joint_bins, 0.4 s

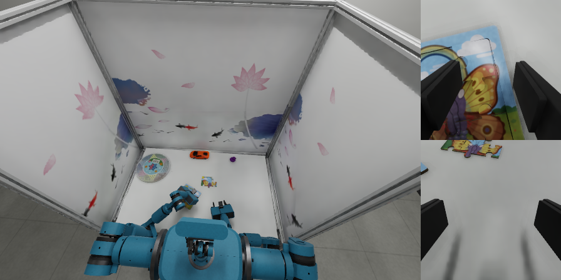R joints 115 -88 2 110 -24 -94 -109, 374 -73 59, 76 19 -63, 25 -97 1, 72. L joints -97 -96 148 -119 5 102 -14, 421 112 40, 35 -31 -88, -67 -74 -1, 44. Camera -83 -29 1294, 65 4 -76, 8 -100 1

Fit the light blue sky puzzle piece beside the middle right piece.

128 128 128 128 128 128 128 255 131 128 129 126 133 128 127 155
